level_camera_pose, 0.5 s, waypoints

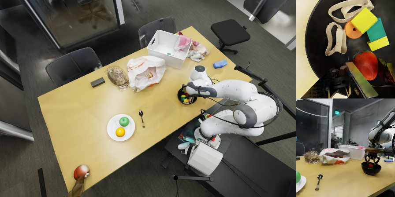R 351 1142 636, 0 100 0, -93 0 36, 43. Camera 1194, 0 89 45, 100 0 0
R588785409500600500407500536043

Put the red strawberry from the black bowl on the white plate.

R588780408500600500407500536003
